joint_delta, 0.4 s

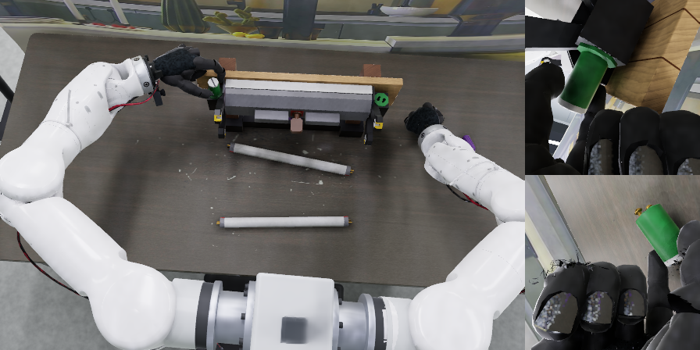R joints -13 -45 -42 -64 -40 15 -8, 573 -377 25, 8 -25 -97, -96 -29 0, 17, tips 9 -141 201, 7 -164 192, 2 -128 109, 15 -127 98, 24 -125 89. L joints 1 -36 28 -67 -17 -55 10, 514 187 289, -43 -80 -42, 88 -48 2, 29, tips -15 139 192, -7 172 187, -18 123 105, -6 123 92, 0 126 80. Camera -41 48 1253, 34 1 -94, 7 -100 1

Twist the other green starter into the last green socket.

R541526492455488492522483r500500500 L500500500500500500500503t501501500i500499500r500500500
